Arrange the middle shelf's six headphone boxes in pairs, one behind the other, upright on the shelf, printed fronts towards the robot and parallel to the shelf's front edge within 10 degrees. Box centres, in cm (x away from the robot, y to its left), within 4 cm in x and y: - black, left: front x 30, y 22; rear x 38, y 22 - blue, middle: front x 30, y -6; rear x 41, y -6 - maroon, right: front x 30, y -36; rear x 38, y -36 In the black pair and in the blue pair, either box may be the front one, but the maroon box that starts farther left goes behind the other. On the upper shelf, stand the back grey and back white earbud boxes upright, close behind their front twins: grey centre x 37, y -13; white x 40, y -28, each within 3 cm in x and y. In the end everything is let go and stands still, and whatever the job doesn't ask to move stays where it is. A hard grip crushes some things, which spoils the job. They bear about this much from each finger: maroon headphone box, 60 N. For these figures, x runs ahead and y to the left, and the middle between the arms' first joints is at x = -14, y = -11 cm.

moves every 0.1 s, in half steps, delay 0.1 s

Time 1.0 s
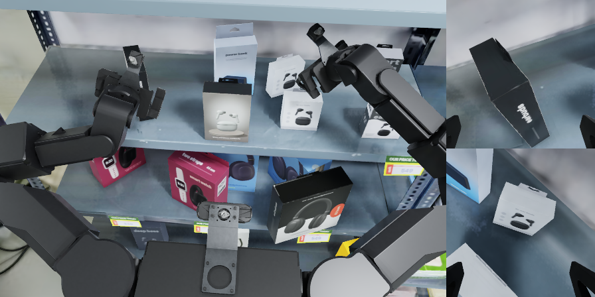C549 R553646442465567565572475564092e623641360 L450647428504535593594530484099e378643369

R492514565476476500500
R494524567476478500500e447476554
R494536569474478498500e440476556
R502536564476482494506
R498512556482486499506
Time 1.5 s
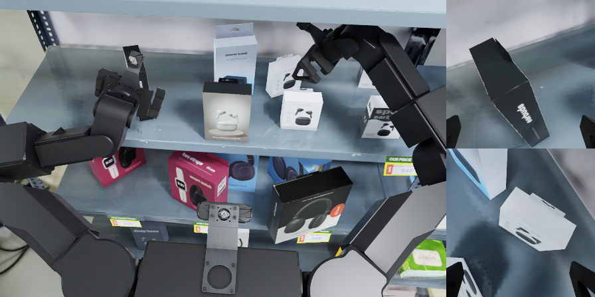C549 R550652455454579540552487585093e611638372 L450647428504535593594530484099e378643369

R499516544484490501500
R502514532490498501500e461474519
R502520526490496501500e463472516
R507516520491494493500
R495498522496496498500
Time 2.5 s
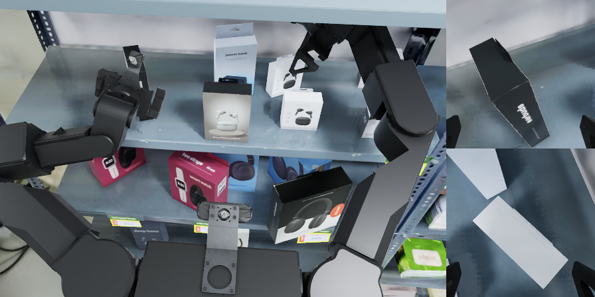C549 R548657464450584520537500593096e592632385 L450647428504535593594530484099e378643369

R499500510
hold
hold
R496502502
R496502502
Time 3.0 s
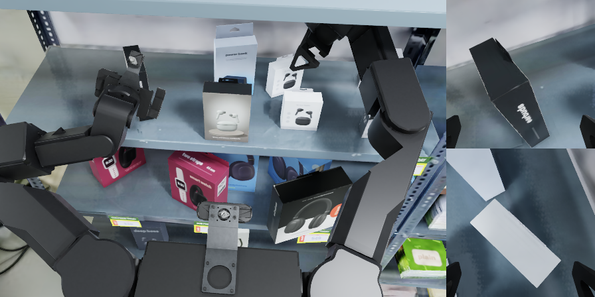C549 R549656465450584521538500593096e589632386 L450647428504535593594530484099e378643369

R496502500
hold
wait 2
R492516505502496502500
R487532509502494504500
R483548511498492504500
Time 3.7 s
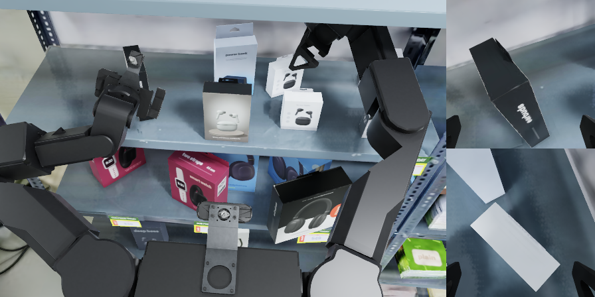C549 R547659466448583520534498594096e588634388 L450647428504535593594530484099e378643369

R483554513498492506500
R485544513501494508500
R491532511500496506500
R495524510
R494514506500500504492
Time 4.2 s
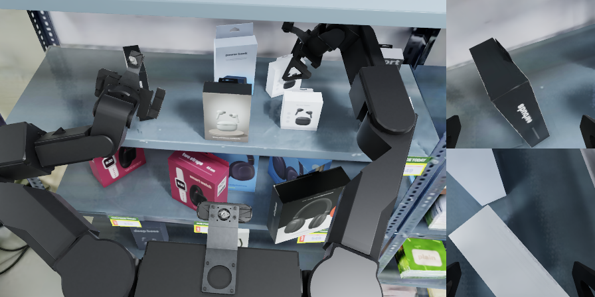C549 R543667468444581518530500596096e585638390 L450647428504535593594530484099e378643369

R498508502500500502492
R502502502500500502485e496494500
R502502500500500500485e496494500
R506504502500502496485
R500496500500500500485
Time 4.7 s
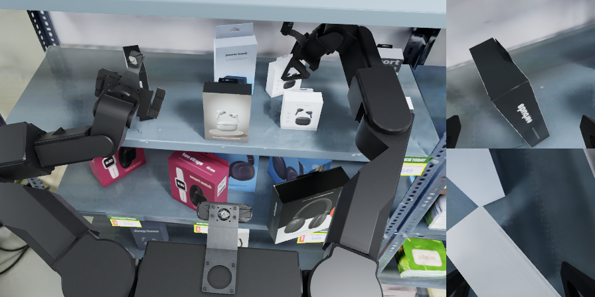C549 R543669469444581517529500596072e585639391 L450647428504535593594530484099e378643369

R500496500500500502485
R498494500502500502485
R500498500502500500485
R504498500500500498485
R502498500500500500485
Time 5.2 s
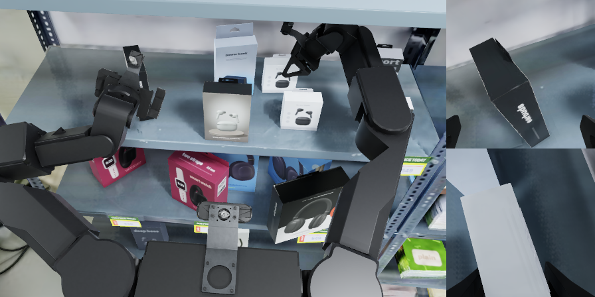C549 R543668468444581517529500596039e585639391 L450647428504535593594530484099e378643369

R500498500500500502485
R502498500500500500485
R502500500500500498485
R502500500500500500485
R500500502500500500492
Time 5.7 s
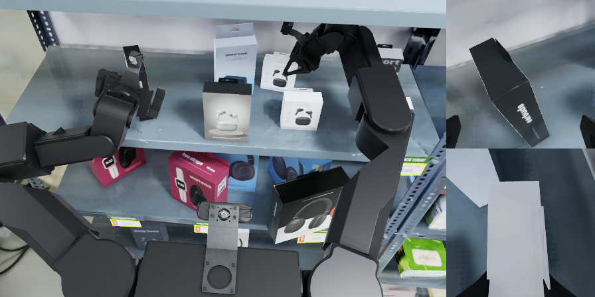C549 R543668468444581517529500596030e584639391 L450647428504535593594530484099e378643369

R500500502500500500492
R500500502500500500492
R496500500
R494478498
R496458498
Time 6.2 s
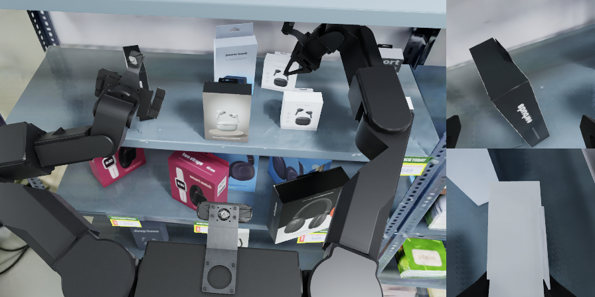C549 R544668468444581516529501596030e584638391 L450647428504535593594530484099e378643369

R498462502
R498476504
R502492502
R500496502
R500496500
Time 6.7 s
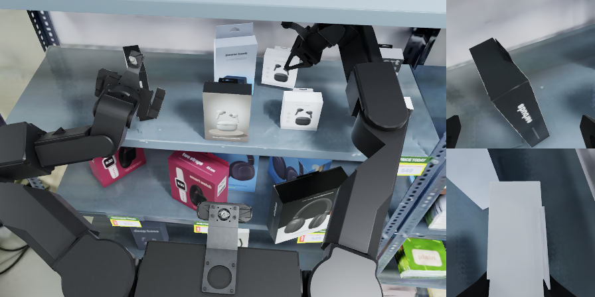C549 R544664469445581517529500596030e582637391 L450647428504535593594530484099e378643369

R498496500
hold
hold
hold
hold
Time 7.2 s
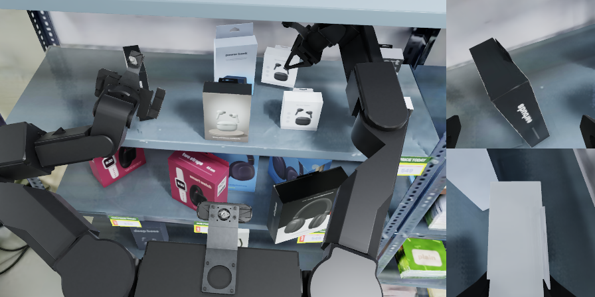C549 R543663468444581517529500596030e585637390 L450647428504535593594530484099e378643369

R513500479500496500490
R527500456500490500490
R542500439500486498490
R548494443502488500490
R536494442502486500490
R528496440500484500490
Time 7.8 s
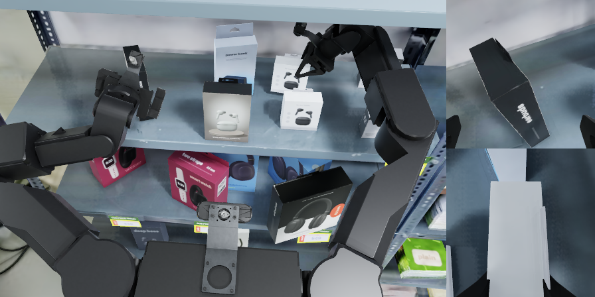C549 R550664458442580512520500598030e595636384 L450647428504535593594530484099e378643369

R519496461500490498490e522474472
R522498467500494498490e516468475
R528500466500494494490
R526502462500492498490
R527506476
